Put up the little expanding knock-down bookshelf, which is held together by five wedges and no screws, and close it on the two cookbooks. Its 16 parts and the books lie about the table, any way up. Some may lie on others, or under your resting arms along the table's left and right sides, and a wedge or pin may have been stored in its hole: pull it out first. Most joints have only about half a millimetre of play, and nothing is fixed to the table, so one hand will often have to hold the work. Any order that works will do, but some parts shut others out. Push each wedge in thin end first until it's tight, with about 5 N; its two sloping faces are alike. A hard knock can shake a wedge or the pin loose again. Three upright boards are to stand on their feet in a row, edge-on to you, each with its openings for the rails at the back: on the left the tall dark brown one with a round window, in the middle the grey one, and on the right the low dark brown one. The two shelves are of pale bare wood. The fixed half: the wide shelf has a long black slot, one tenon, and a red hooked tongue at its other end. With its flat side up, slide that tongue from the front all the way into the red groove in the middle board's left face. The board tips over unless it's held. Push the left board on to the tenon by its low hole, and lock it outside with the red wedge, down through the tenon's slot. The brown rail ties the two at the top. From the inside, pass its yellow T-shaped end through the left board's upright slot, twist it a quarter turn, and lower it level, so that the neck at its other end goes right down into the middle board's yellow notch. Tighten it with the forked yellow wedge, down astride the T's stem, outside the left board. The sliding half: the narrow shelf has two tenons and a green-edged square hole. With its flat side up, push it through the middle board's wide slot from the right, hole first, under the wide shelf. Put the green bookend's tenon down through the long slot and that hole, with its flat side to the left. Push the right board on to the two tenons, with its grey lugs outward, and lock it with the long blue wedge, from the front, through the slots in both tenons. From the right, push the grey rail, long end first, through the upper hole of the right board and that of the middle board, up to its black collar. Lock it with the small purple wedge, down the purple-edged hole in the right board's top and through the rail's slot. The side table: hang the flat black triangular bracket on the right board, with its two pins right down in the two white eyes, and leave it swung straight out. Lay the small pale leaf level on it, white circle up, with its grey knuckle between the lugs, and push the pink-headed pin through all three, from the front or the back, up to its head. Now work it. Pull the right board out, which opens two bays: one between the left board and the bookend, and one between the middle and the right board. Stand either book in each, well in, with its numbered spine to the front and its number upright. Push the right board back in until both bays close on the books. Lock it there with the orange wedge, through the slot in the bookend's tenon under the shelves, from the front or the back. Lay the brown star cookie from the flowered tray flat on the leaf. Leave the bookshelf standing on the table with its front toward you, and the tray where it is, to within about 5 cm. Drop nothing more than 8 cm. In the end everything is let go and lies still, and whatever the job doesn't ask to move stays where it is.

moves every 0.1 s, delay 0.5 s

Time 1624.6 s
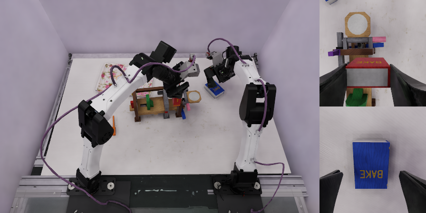C559 R574724424472586542583500556085 L524681380571569512513504401062

L499498499
L499498500
L499497500
L499497500
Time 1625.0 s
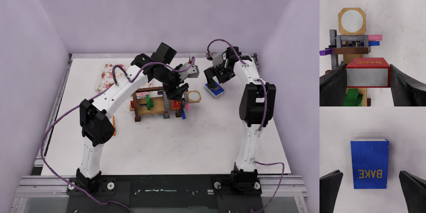C559 R575725424473587541583500556085 L523684379570571509514499401062

L499497500
L499497500
L499496501
L500496500
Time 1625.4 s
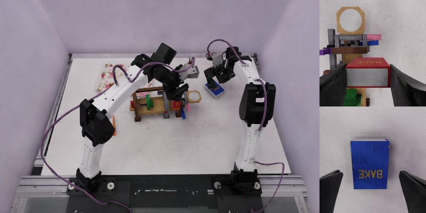C559 R575725424473587541583500556085 L523685378570571508514498401062

R498504505501500500494 L500500504
R496510509502500501494 L501505508503500499490
R494516511 L501511511
R493519511 L501515513503501498490
R494518509 L501516518503501498490
R494516506500500501500 L502518523504502497490
R496514504 L503521527504502497490
R497514502 L504529527503503498490
R497509502 L505529521502503500490
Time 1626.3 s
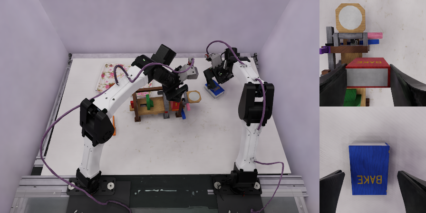C559 R574728426473587541583499556080 L522688379569572508515497401062

R497507502 L505529517501503500490
R497507502 L505524514502503500490
R497509501 L505521514502503499490
R498509500 L505518512502503499490
